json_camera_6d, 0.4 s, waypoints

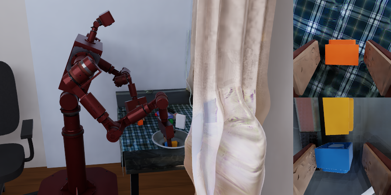R 120 255 1672, 16 91 38, 27 33 -90, 45. L -43 148 1969, 24 97 8, -86 25 -44, 45. Camera 850, 0 -94 -34
{"right": {"position": [0.120, 0.255, 1.672], "rotation": [0.948, -0.249, 0.197, 0.274, 0.328, -0.904], "gripper": 0.045}, "left": {"position": [-0.043, 0.148, 1.969], "rotation": [0.444, -0.037, -0.895, -0.863, 0.249, -0.439], "gripper": 0.045}}

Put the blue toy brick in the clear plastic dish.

{"right": {"position": [0.111, 0.230, 1.681], "rotation": [0.945, -0.259, 0.201, 0.281, 0.324, -0.903], "gripper": 0.043}, "left": {"position": [-0.037, 0.119, 1.964], "rotation": [0.448, -0.040, -0.893, -0.862, 0.248, -0.443], "gripper": 0.044}}
